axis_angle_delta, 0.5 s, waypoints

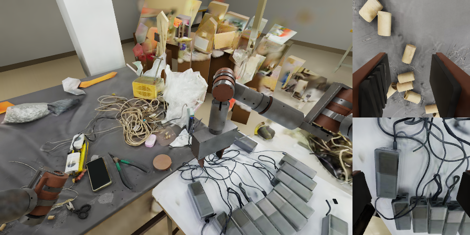R 520 -125 178, -1 0 -100, 44 -90 0, 72. L 341 683 43, 0 0 -100, 91 42 0, 32. Base. Camera 152 0 691, 76 -1 -65, -2 -100 -1

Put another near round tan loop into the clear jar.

right position: 0.0 0.0 0.0; rotation: 0.46 0.19 0.87 0.1
left position: -0.2 0.0 -0.9; rotation: 0.65 -0.01 0.76 0.5; gripper: 3.2
